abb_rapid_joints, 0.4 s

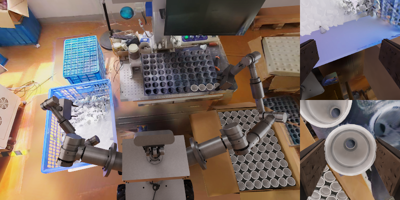R joints 123 -45 -75 -92 80 121 -37, 441 -485 62, 8 19 -98, 91 -42 -1, 48. L joints 57 105 -140 -105 -10 121 -64, 410 585 -136, 28 -26 -93, 95 -7 30, 71. Camera -184 14 1114, 46 -1 -89, -6 -100 -2
T_ROB_R: MoveAbsJ [123.4,-44.6,-75.2,-92.2,80.1,121.0,-36.8], vmax, fine, tool0;
T_ROB_R: g_MoveTo 48.1;
T_ROB_L: MoveAbsJ [57.3,105.2,-140.4,-104.8,-9.9,120.6,-63.7], vmax, fine, tool0;
T_ROB_L: g_MoveTo 70.8;

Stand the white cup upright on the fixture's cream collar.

T_ROB_R: MoveAbsJ [126.2,-43.5,-74.9,-91.5,81.4,123.4,-35.4], vmax, fine, tool0;
T_ROB_R: g_MoveTo 40.2;
T_ROB_L: MoveAbsJ [55.7,104.8,-138.7,-106.6,-7.9,121.2,-66.2], vmax, fine, tool0;
T_ROB_L: g_MoveTo 69.6;
